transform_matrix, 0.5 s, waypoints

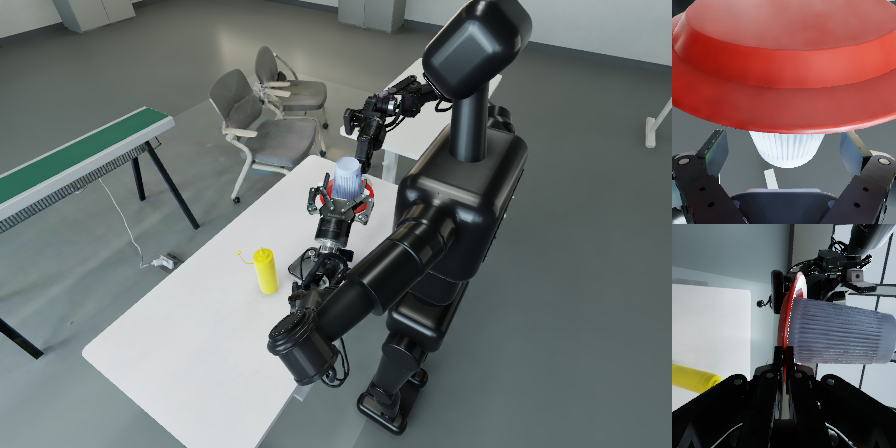R 258 -6 423, -22 92 -33, -7 32 95, 6. L 233 86 490, 27 -84 48, 95 31 0, 87. Camera -117 664 1010, 39 -59 -71, -83 -55 0
right matrix: -0.974 -0.070 -0.215 0.258 -0.227 0.317 0.921 -0.006 0.004 0.946 -0.325 0.423; gripper: 0.006
left matrix: 0.151 0.950 0.273 0.233 -0.451 0.312 -0.836 0.086 -0.880 0.003 0.476 0.490; gripper: 0.087

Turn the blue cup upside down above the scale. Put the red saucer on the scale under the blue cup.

right matrix: -0.973 -0.070 -0.218 0.258 -0.229 0.328 0.917 -0.007 0.007 0.942 -0.335 0.387; gripper: 0.000
left matrix: 0.290 0.777 0.558 0.236 -0.367 0.629 -0.685 0.171 -0.884 -0.006 0.468 0.494
